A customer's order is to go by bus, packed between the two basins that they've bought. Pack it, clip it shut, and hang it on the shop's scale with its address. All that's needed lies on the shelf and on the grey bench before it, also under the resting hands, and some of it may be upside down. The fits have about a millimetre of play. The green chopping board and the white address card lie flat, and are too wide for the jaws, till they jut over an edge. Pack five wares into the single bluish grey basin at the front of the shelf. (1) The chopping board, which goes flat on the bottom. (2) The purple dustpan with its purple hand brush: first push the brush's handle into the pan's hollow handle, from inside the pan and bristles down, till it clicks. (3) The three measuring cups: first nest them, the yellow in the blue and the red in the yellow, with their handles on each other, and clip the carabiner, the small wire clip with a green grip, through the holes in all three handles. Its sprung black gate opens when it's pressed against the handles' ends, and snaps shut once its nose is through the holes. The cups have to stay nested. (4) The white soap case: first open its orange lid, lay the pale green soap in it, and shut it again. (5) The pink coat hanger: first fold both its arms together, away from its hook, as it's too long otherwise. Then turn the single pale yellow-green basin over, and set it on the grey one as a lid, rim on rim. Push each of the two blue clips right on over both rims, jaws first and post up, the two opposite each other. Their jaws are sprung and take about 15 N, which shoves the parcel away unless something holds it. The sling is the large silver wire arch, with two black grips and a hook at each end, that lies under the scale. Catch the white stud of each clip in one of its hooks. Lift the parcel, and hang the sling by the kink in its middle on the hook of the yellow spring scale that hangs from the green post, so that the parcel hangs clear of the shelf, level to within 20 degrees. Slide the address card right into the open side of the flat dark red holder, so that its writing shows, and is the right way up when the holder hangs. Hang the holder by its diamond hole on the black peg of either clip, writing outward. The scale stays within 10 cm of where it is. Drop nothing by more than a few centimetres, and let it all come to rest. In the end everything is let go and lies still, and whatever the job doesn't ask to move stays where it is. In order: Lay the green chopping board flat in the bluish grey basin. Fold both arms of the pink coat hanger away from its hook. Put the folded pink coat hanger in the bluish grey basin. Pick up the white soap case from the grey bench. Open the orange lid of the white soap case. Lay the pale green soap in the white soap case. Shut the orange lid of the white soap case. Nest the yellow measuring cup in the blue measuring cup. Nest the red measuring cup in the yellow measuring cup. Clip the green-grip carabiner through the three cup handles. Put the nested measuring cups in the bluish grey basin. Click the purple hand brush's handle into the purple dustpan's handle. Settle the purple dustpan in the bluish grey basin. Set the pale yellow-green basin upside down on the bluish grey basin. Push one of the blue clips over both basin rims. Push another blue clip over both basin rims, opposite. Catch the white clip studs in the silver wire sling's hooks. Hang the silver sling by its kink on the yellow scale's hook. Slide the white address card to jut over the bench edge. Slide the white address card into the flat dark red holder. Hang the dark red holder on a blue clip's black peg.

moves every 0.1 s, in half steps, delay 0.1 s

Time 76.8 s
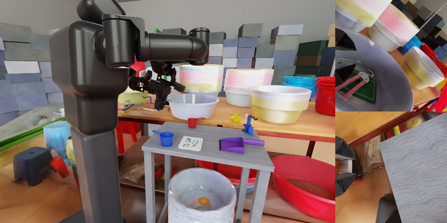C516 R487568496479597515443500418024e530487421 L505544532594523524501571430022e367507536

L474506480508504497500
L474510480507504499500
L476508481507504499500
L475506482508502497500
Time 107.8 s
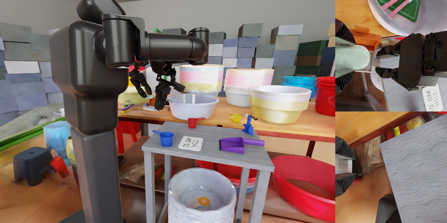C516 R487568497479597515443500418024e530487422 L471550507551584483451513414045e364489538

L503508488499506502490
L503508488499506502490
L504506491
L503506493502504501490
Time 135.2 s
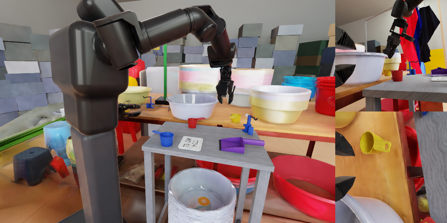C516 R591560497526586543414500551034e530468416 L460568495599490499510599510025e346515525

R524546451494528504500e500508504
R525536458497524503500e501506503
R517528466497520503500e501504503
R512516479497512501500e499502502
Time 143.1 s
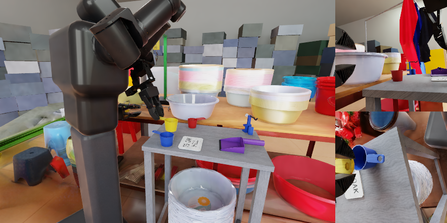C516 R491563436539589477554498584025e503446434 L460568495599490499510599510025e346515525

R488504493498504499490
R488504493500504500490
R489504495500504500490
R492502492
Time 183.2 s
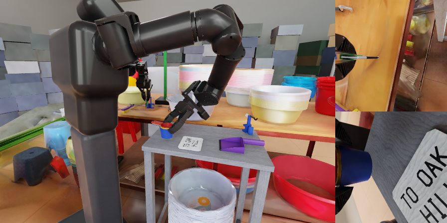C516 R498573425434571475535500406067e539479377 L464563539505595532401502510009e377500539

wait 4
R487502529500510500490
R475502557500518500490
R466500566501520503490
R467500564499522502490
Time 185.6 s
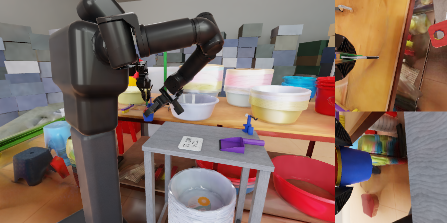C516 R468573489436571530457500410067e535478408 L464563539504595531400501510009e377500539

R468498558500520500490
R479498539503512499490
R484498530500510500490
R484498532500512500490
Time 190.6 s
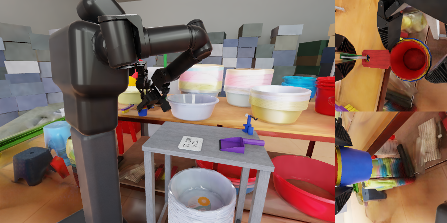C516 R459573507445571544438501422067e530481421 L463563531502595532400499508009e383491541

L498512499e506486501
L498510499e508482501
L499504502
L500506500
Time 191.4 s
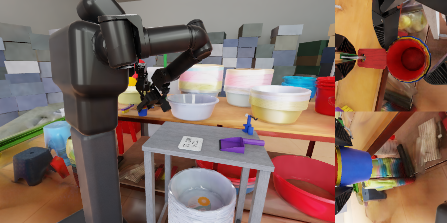C516 R459573507445571544438501422067e530481421 L463566531502595531400499508009e383489541

L500510500e509486500
L500506504
L502504501
hold
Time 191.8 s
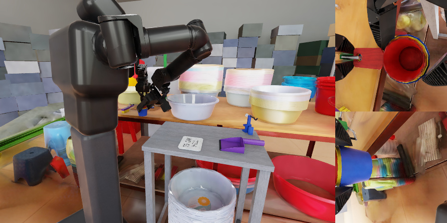C516 R459573507445571544438501422067e530481421 L463568531502595531400499509009e384488541

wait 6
L498500499499500502536
L498500499499500502536
L500500500500500500530
L500500500500500500513
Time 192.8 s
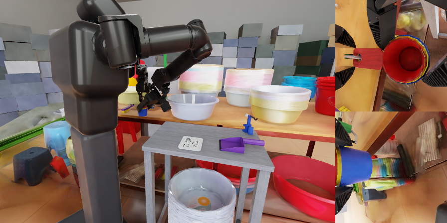C516 R459573507445571544438501422067e530481421 L463568531501595531400498508040e385488541

hold
hold
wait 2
L502488496
L501476494
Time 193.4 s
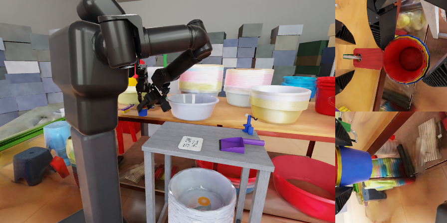C516 R459573507445571544438501422067e530481421 L463568531500595531400498508043e385488541

L502470490
L501470492
L501470492
L501468492e503470499
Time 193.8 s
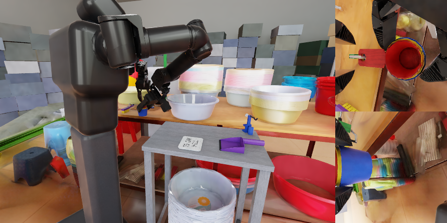C516 R459573507445571544438501422067e530481421 L463562529500595531400498508043e385485541

L500468491e503466499
L501468492
L500470491
L502470490
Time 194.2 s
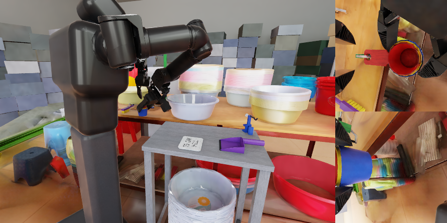C516 R459573507445571544438501422067e530481421 L463556527500595531400498508043e385481540

L502482495
L501492498e501484498
Le501486498
hold
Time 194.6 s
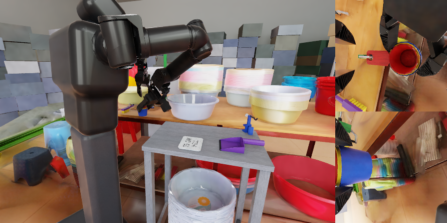C516 R459573507445571544438501422067e530481421 L463554526501595531400498508043e385479540

hold
hold
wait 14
R542474494496512500490
R584450489494522499490
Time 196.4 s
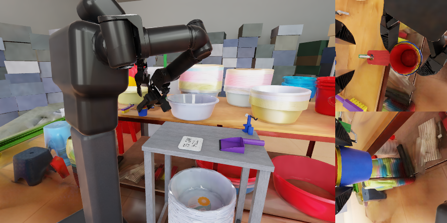C516 R462572506446571545435499424067e531478418 L463554526501595531400498508043e385479540

R592422499496524498490
R576412505498522499490
R569402517501520498490
R566402523501522498490
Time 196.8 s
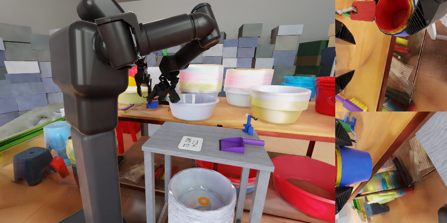C516 R480556506455574551423497437067e534469408 L463554526501595531400498508043e385479540

R564426528503522499490
R566454529501522498490
R564470524498522499490
R541474520500514500490
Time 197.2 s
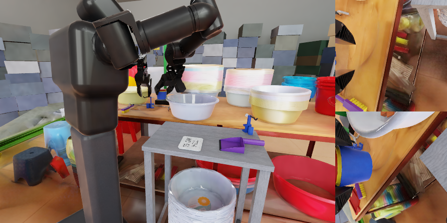C516 R493545511465574557413497450067e533463404 L463554526501595531400498508043e385479540

R544488519498516499490
R560496522496520500490
R569498526496524500490
R549500517498516499490
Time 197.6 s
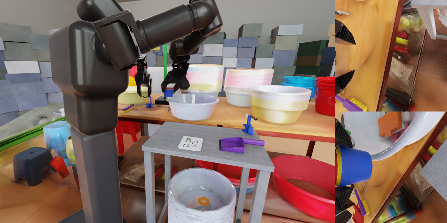C516 R504543516473576560407496463067e533463405 L463554526501595531400498508043e385479540

R546508516498514499490
R558518517497520501490
R568522519496524500490
R545518513496516500490
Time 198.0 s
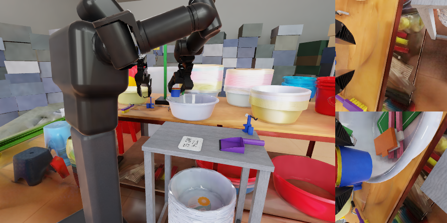C516 R516546519481577561403496475067e532464407 L463554526501595531400498508043e385479540

R542522514497514501490
R553534514497518501490
R562542514496522498490
R540528509498514499490
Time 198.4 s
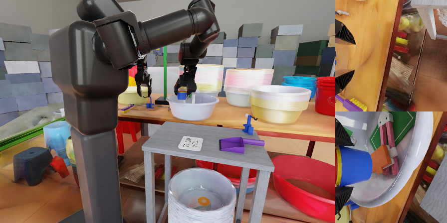C516 R527552522490578562401496488067e532467410 L463554526501595531400498508043e385479540

R539528511498514499490
R551536514498518499490
R554542511497520501490
R541532507497514501490
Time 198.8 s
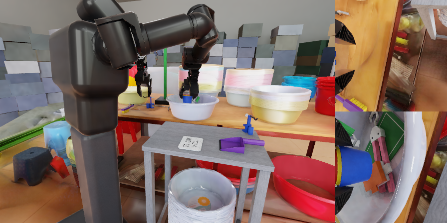C516 R536558524497579561400497500067e532471414 L463554526501595531400498508043e385479540

R532526507498512499490
R529522508498512499490
R528522506498510499490
R524518504500508500490
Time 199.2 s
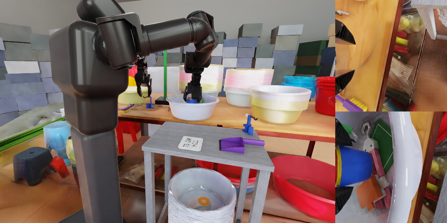C516 R543563526503580560400498508067e531475417 L463554526501595531400498508043e385479540

R518516504500506500490
R514514502500506500490
R510510502
R510508502500504500490
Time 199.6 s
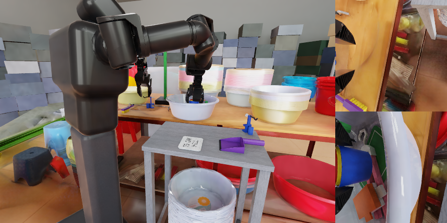C516 R546565526505580560401498512067e531477418 L463554526501595531400498508043e385479540

R507508503
R507508503500504500490
R508508501
R505506502
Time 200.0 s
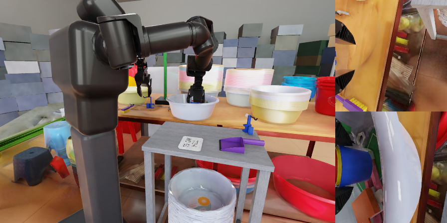C516 R548567527507580560401498514067e531478419 L463554526501595531400498508043e385479540

hold
hold
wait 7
R500520500499502502490
R500534500
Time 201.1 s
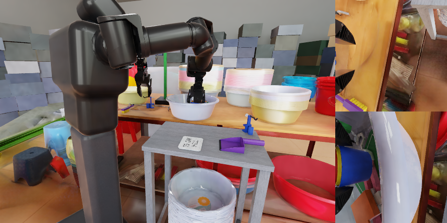C516 R548568527507580560401498515067e530479419 L463554526501595531400498508043e385479540

R499538497
R501528498
R500524500
R498520499
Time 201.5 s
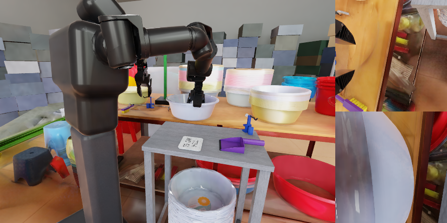C516 R548575527507580560401497515067e530482421 L463554526501595531400498508043e385479540

R499516497
R501510498
R502510501
R500510500
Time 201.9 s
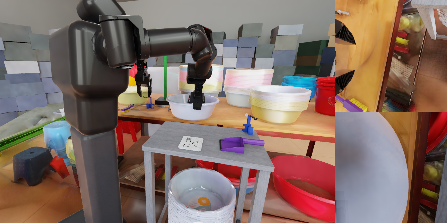C516 R548577527507580560401497515067e530484421 L463554526501595531400498508043e385479540

R500512500
R500512500
R500508500498500499514
R500502500498500499514
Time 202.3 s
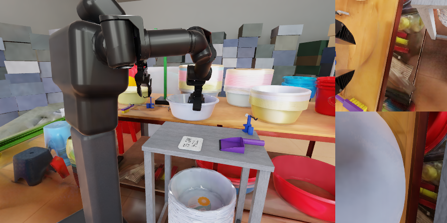C516 R548579527507580559401498515067e530485422 L463554526501595531400498508043e385479540

R500500500500500500512
R501500498499500502505
hold
hold
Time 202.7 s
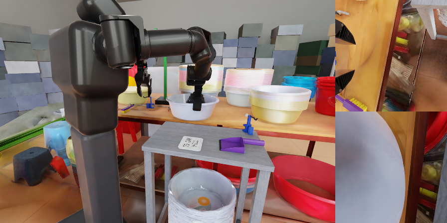C516 R548579527507580559401497515080e530485422 L463554526501595531400498508043e385479540

hold
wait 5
L500504504501502498500e493504501
L497510516501504494500e469518502
L486522531499508487500e436536500
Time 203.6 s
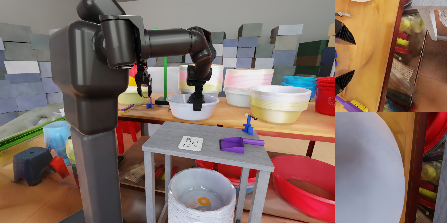C516 R548579527506580559401497515080e529485422 L463554528504595532401501510043e381481540

L474532545501510483500e407546494
L453540556505512485500e387550483
L432544560510512487500e374548469
L408548560512512492500e366540452
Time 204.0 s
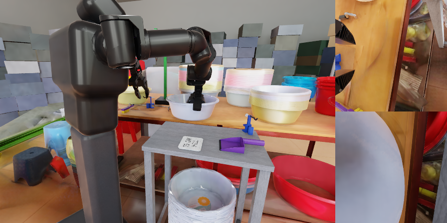C516 R548579527506581559401497515080e529485422 L456561540520591536403513520043e361488536

L388552551513514499500e368526437
L373550545515512505500e378510429
L368546531515510511500e395496425
L377540520511508516500e419488431
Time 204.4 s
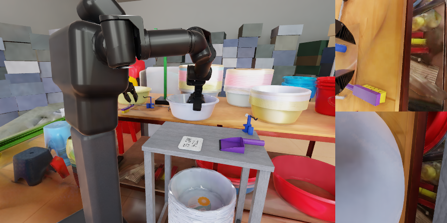C516 R548579527506581559401497515080e529485422 L432570550522587545405508532043e337492524

L402530509507508514500e443486446
L437518505504504511500e465490465
L471508500e487496485
L492502499
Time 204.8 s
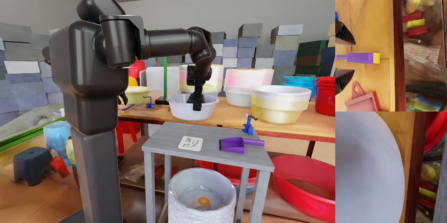C516 R548579527506581559401497515080e530485422 L418574551518587547406500535043e328490516

hold
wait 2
R500464500
R503430499
R511404485505508502500
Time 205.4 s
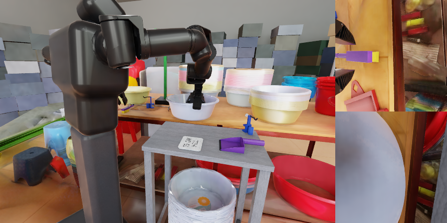C516 R548573526506581558401497515080e531482419 L418574551518587547406500535043e328490516

R513406466506518507500
R515414441508526512500
R514416429511528516500
R517442427509526515494
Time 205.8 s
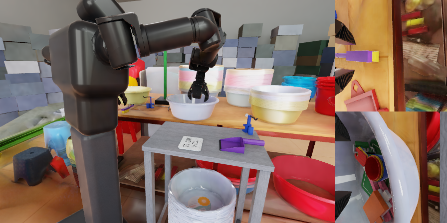C516 R552555515510579561406487532080e535474405 L418574551518587547406500535043e328490515

R515462437507522514494
R513476440505520513495
R520486441507520514490
R519496436507520514491
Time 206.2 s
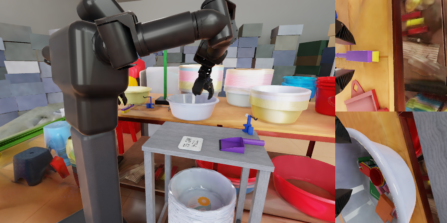C516 R555550502512577563414476546072e538473387 L418574551517587547406500535043e328490515

R522502435505522513494
R518506438504520515490
R522512435504520515491
R525514433504520515494
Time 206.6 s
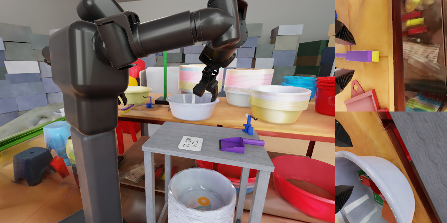C516 R560550488513576564425465557060e538477373 L418574551517587547406500535043e328490515

R524518432504520515490
R523520434504520515491
R521520433504520515494
R512514457502512510500
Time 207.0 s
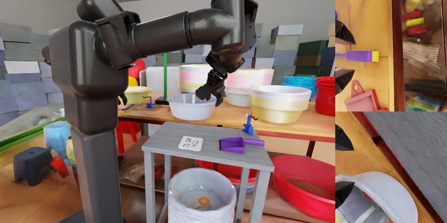C516 R565553475514575565439455565050e536480360 L418574551517587547406500535043e328490515

R515514456502512510491
R519516443502516514492
R526522431504520517494
R518516455502512510500
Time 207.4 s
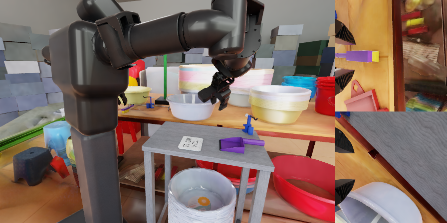C516 R568556465514574565450448570043e532483352 L418574551517587547406500535043e328490515

R517516453502512510500
R520516441505516513500
R527522429504520515500
R518516453502512510500
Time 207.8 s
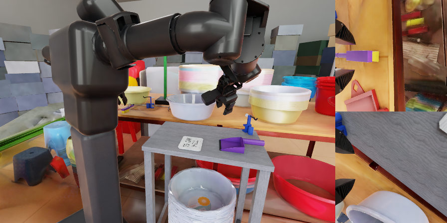C516 R572558453515574566462442573043e528486344 L418574551517587547406500535043e328490515

R517516453502512510500
R520518441504516515500
R528522427504520515500
R520516450502514510500
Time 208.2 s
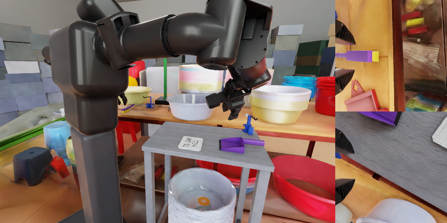C516 R576561443515573567475437574043e524489338 L418574551517587547406500535043e328490515

R515516450502512510500
R518518440505516513500
R525524428504520515500
R515518450502512510500
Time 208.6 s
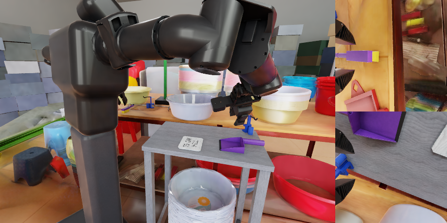C516 R580564432516572568489433573043e521490334 L418574551517587547406500535043e328490515

R517518451502514510500
R518520440505518513500
R522526431502518514500
R515520450502512510500
